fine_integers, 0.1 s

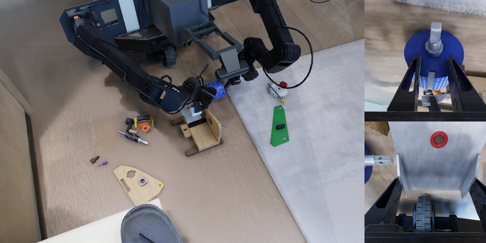R 125 -29 92, -37 1 -93, -2 -100 0, 83. L 110 174 70, -9 -35 -93, 100 0 -10, 30. Camera 806 -337 1129, -47 20 -86, 39 92 0
12529,-2861,9182,-30770,344,5855,8336,11046,17400,7008,20530,20805,-4703,2975

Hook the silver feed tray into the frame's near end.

12477,-2640,8990,-30760,156,5938,7156,11054,17404,7019,20523,20810,-4701,2986
